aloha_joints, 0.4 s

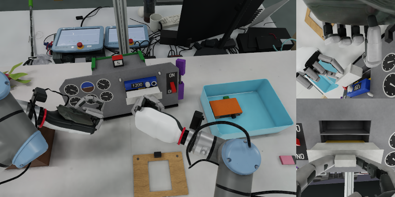R joints 28 -65 104 -183 -81 147, 601 -60 164, 93 15 -34, -16 99 0, 36, tips -6 79 237, -4 136 227, -24 81 150, -42 83 144, -64 89 139. L joints -47 -128 -99 38 134 266, 606 104 174, 74 -66 -13, -40 -27 -88, 0, tips 8 117 216, 3 130 219, 19 91 151, 38 92 152, 53 88 140. Camera 216 -44 794, 53 -4 -85, -6 -100 1
[-0.814, -2.240, -1.733, 0.670, 2.331, 4.638, 0.00, 0.008, 0.117, 0.216, 0.003, 0.130, 0.219, 0.019, 0.091, 0.151, 0.038, 0.092, 0.152, 0.053, 0.088, 0.140, 0.490, -1.136, 1.820, -3.197, -1.414, 2.561, 0.35, -0.006, 0.079, 0.237, -0.004, 0.136, 0.227, -0.024, 0.081, 0.150, -0.042, 0.083, 0.144, -0.064, 0.089, 0.139]

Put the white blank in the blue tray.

[-0.814, -2.240, -1.733, 0.670, 2.331, 4.638, 0.00, 0.008, 0.116, 0.216, 0.003, 0.129, 0.218, 0.018, 0.091, 0.151, 0.038, 0.092, 0.152, 0.053, 0.088, 0.140, 0.506, -1.164, 1.868, -3.226, -1.453, 2.601, 0.00, -0.006, 0.079, 0.237, -0.004, 0.136, 0.227, -0.024, 0.081, 0.150, -0.042, 0.083, 0.144, -0.064, 0.089, 0.139]
